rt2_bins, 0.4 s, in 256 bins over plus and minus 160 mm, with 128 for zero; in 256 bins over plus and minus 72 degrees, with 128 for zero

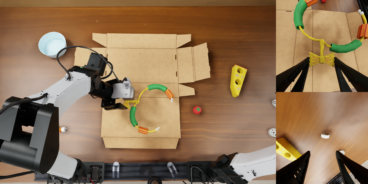R 255 -525 99, 3 -9 -99, -84 -54 2, 64. L 262 79 64, -10 -60 -79, -99 7 7, 61. Camera 65 30 788, 30 0 -95, -1 -100 0

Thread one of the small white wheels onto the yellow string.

0 127 116 123 129 127 123 79 128 128 128 128 128 128 118
